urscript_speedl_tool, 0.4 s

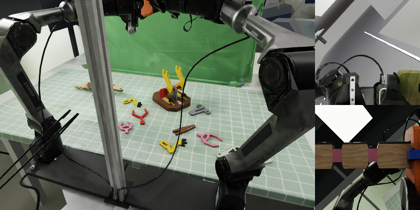R -29 44 640, -87 -7 50, 33 66 67, 8. L 0 74 720, 100 -4 -7, 2 -72 70, 24. Camera 531, 0 54 84, 100 0 0

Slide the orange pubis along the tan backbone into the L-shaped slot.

speedl(in_tool([0.002, 0.000, 0.000, 0.00, 0.00, 0.00]), a=5) # right
rq_move(255) # right
speedl(in_tool([0.000, 0.000, 0.000, 0.00, 0.00, 0.00]), a=5) # left
rq_move(255) # left
